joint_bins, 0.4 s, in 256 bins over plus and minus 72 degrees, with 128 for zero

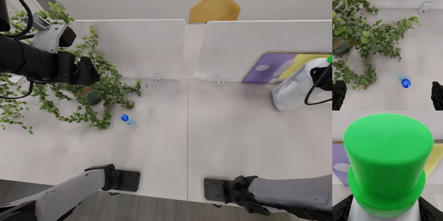R joints -47 102 79 -14 -40 -25, 410 -513 212, 89 -2 -46, -3 -100 0, 57. L joints 12 76 98 -83 7 11, 276 271 303, 48 -2 -88, -2 -100 1, 94. Camera 65 -3 549, 43 8 -90, 8 -100 -5

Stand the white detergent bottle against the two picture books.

132 136 131 131 130 131 49 128 128 128 128 128 128 255
